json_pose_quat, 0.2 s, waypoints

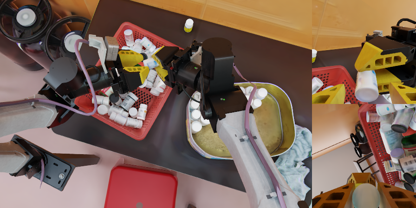R 383 105 170, 14 88 -44, -36 -37 -85, 24. L 354 135 179, 72 -69 -4, -58 -63 51, 48. Camera 164 8 768, 19 8 -98, 44 -90 1
{"right": {"position": [0.383, 0.105, 0.170], "rotation": [0.526, -0.827, 0.195, 0.039], "gripper": 0.024}, "left": {"position": [0.354, 0.135, 0.179], "rotation": [0.421, 0.716, -0.083, 0.550], "gripper": 0.048}}

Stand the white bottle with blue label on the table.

{"right": {"position": [0.395, 0.098, 0.171], "rotation": [0.527, -0.827, 0.192, 0.038], "gripper": 0.018}, "left": {"position": [0.342, 0.147, 0.176], "rotation": [0.422, 0.714, -0.081, 0.553], "gripper": 0.049}}
